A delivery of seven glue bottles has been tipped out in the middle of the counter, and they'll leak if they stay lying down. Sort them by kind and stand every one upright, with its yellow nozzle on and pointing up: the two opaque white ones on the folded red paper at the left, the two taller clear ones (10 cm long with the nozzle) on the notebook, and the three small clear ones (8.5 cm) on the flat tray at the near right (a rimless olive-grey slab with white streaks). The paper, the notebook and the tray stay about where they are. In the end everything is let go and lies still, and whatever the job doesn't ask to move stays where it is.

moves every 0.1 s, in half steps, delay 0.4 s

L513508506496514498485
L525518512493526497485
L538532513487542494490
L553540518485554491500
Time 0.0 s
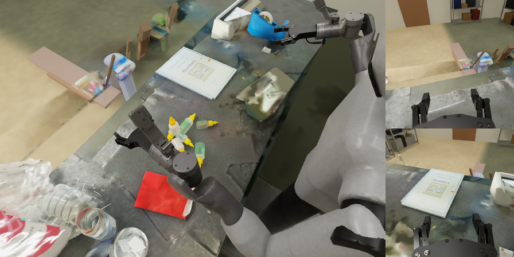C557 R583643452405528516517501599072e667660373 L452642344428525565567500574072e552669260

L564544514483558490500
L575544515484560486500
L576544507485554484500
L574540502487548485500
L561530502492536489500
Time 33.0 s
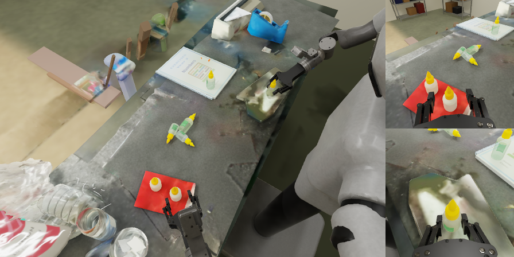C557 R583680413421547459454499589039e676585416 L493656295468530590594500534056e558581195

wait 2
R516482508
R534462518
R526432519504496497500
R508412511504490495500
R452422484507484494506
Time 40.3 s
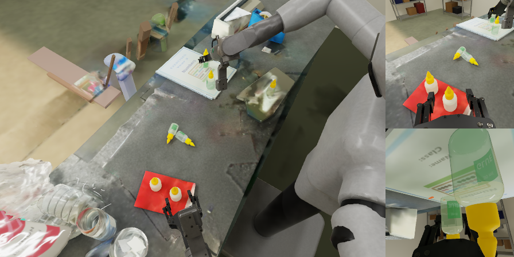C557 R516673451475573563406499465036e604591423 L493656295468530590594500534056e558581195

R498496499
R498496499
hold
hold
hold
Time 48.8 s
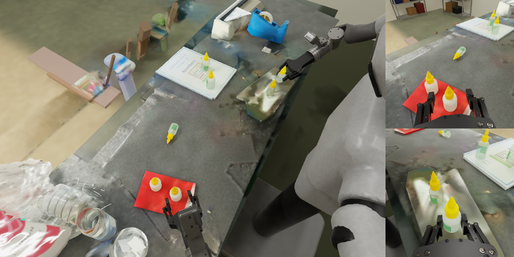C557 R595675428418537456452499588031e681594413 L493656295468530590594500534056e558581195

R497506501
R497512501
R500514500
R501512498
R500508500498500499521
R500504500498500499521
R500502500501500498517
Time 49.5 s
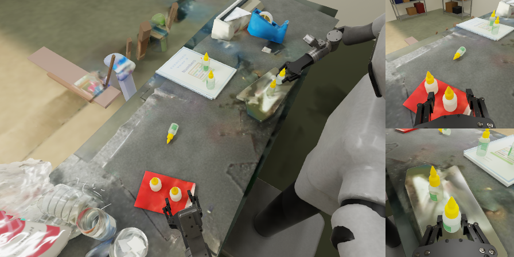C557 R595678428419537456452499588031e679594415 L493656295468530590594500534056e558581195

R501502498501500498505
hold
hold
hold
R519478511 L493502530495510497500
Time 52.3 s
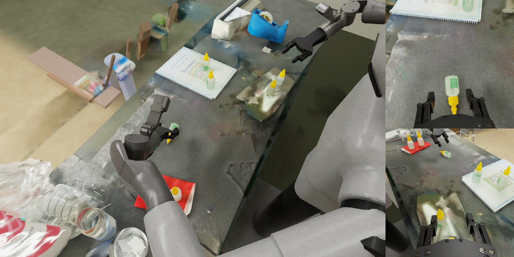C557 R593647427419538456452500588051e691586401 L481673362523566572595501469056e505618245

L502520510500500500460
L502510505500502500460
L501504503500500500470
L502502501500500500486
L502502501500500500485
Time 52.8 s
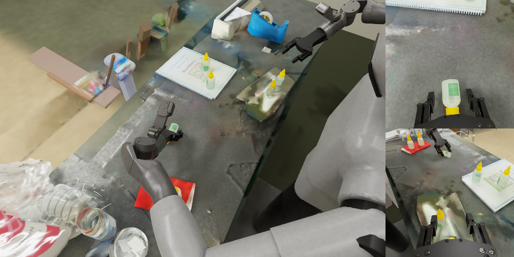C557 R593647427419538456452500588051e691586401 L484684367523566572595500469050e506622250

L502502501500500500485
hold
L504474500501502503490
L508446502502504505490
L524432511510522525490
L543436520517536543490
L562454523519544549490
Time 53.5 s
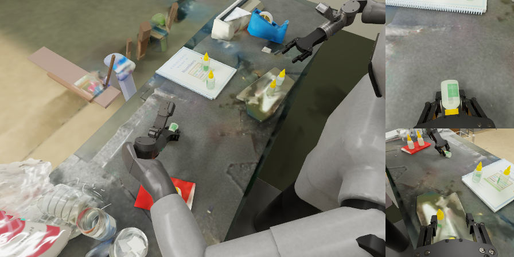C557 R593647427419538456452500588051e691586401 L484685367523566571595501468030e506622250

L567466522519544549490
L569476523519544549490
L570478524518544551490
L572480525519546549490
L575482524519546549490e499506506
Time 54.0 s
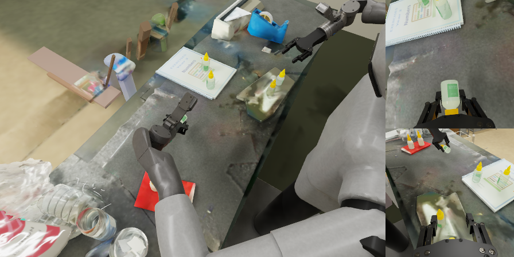C557 R593647427419538456452500588051e691586401 L493673371522565573579532448030e505618247

L577486525519546549490e499508511
L582486527519546544490
L579488528518548546490
L578488528518548546490
L579490526518548546490
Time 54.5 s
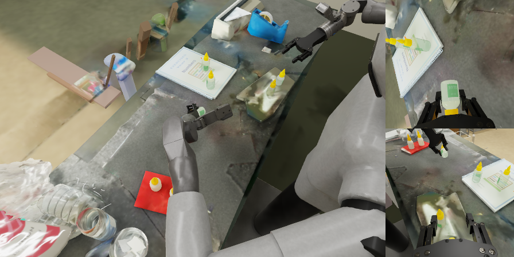C557 R593647427419538456452500588051e691586401 L510669376522563574530568433030e505617247

L579492526518548546490
L579492526516550545490
L579492526516550545490
L576494527516548545490
L577496525516550545490e500500553
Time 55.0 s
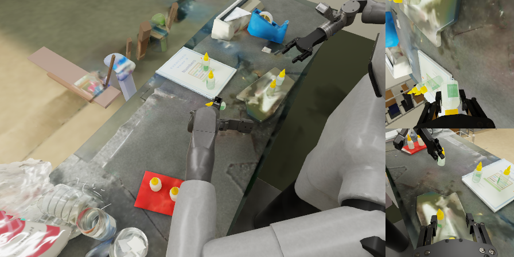C557 R593647427419538456452500588051e691586401 L529667383527562574470578446030e504617254

L572498525516550545490e501498555
L571498527515550543490
L568504525515550544490
L564506523514548546490
L563512521514548546490
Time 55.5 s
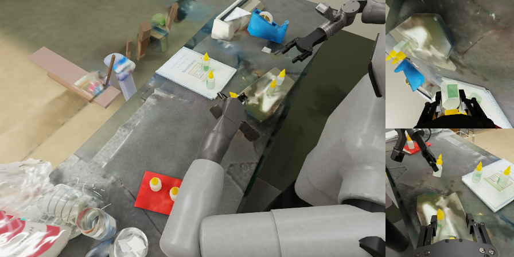C557 R593647427419538456452500588051e691586401 L548667389532564570422560481030e503615266

L562514523514550546490
L553526518511546543490
L545532517509540537490
L526538510506524525490
L513538506503512512490
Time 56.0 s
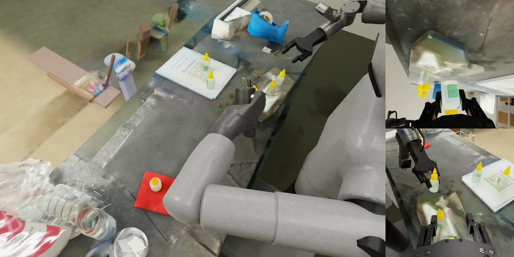C557 R593647427419538456452500588051e691586401 L564669395535569563406523527030e504611281

L502524501500504504490
L502508501
hold
hold
hold
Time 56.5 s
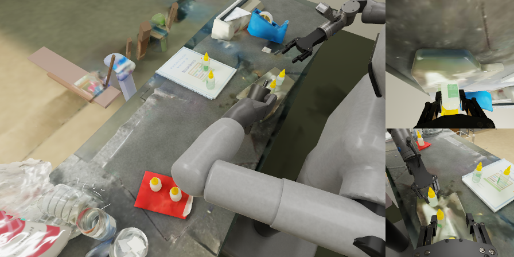C557 R593647427419538456452500588051e691586401 L572677398533573559413499550030e507608293

hold
L499506502
L499512502
L500514500
L501512498
L500508500500502500521
L500506500500502500521
L500504500500500500517
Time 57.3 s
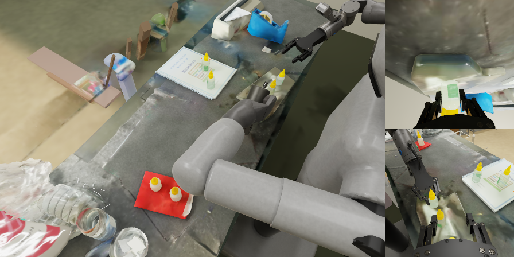C557 R593647427419538456452500588051e691586401 L572679398533573559413499550030e508608293

hold
hold
hold
hold
L490478480
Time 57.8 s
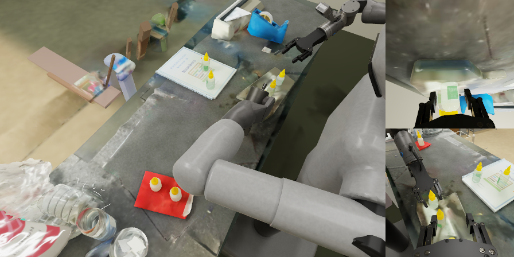C557 R593647427419538456452500588051e691586401 L572680398533573559413499550050e507608293

L479456459
L472424460
L477402465
L486410482
L493430497
L497464501
L497484501
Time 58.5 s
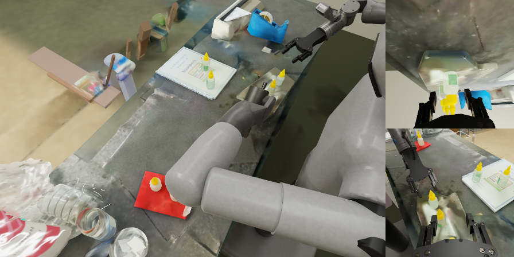C557 R593647427419538456452500588051e691586401 L569671391534574558413500550050e505604287

hold
hold
L496498500
L496498500
hold
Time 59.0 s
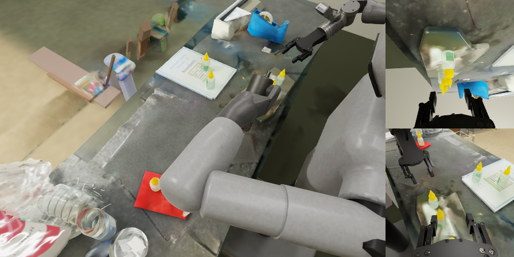C557 R593647427419538456452500588051e691586401 L568660390534573559413499550050e503597283

hold
hold
hold
hold
hold
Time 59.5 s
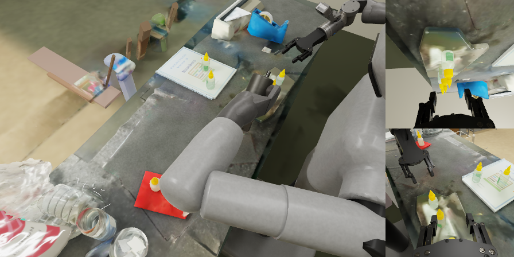C557 R593647427419538456452500588051e691586401 L568659390534573559413499550050e503597283

hold
hold
hold
hold
hold
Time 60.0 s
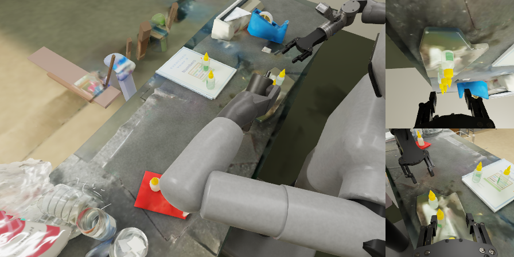C557 R593647427419538456452500588051e691586401 L568659390534573559413499550050e503597283

hold
hold
hold
hold
hold
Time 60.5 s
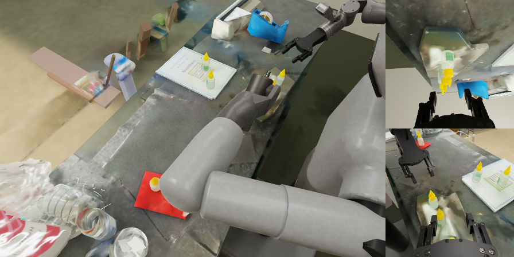C557 R593647427419538456452500588051e691586401 L568659390534573559413499550050e503597283

done
